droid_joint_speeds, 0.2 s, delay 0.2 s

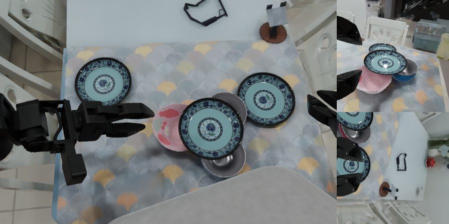R joints 21 -13 -30 -154 1 71 46, 387 -335 238, 80 21 -56, 28 -96 3, 22. L joints -30 61 -47 -104 -27 -41 -27, 375 61 196, 12 -85 -52, -24 48 -84, 50. Camera 146 28 870, 34 -3 -94, -8 -100 0

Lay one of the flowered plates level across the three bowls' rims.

[0.00, 0.00, 0.00, 0.00, 0.00, 0.00, 0.00, 0.76, -0.01, 0.00, 0.01, 0.01, 0.01, -0.01, -0.02, 0.35]
